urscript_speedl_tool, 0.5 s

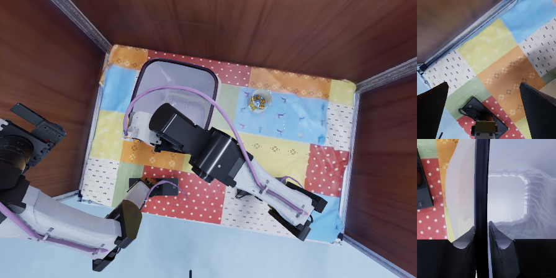R -103 552 45, -63 76 19, 23 -5 97, 12. L -408 483 30, -45 76 47, 72 0 69, 87. Camera 869, 0 100 6, 100 0 0

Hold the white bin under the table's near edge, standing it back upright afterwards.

speedl(in_tool([-0.128, -0.232, -0.135, -0.07, -0.01, 0.22]), a=5) # right
rq_move(255) # right
speedl(in_tool([0.000, 0.000, 0.000, 0.00, 0.00, 0.00]), a=5) # left
rq_move(0) # left
